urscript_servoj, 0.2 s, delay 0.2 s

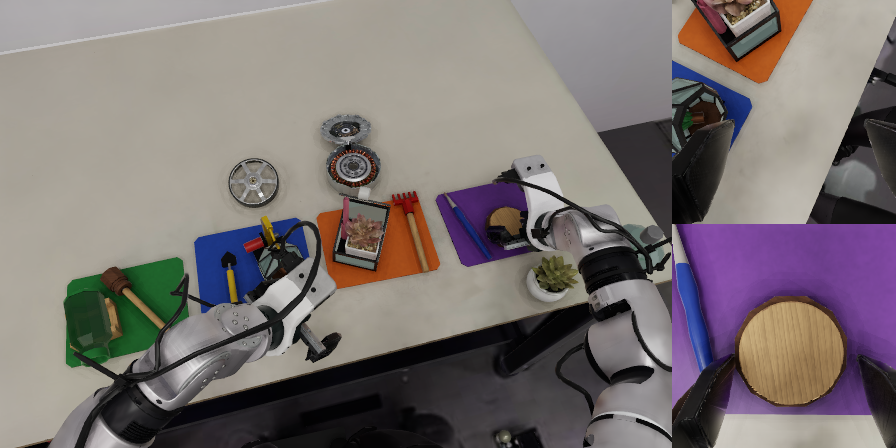R joints -52 -50 30 46 46 56 16, 375 -303 19, 49 1 -87, 4 -100 1, 82. L joints -51 55 -34 -28 -72 72 -4, 273 46 105, 32 -54 -78, -88 -47 -4, 82. Camera 68 60 712, 47 -10 -88, -20 -98 0
servoj([-0.9107, -0.8798, 0.5221, 0.8112, 0.8066, 0.9761, 0.2826]) # right
rq_move(1) # right
servoj([-0.8912, 0.9654, -0.5973, -0.4822, -1.2514, 1.2513, -0.0772]) # left
rq_move(2) # left

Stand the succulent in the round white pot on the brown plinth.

servoj([-0.6292, -1.0698, 0.2070, 0.3124, 1.1056, 1.1553, -0.0054]) # right
rq_move(0) # right
rq_move(0) # left
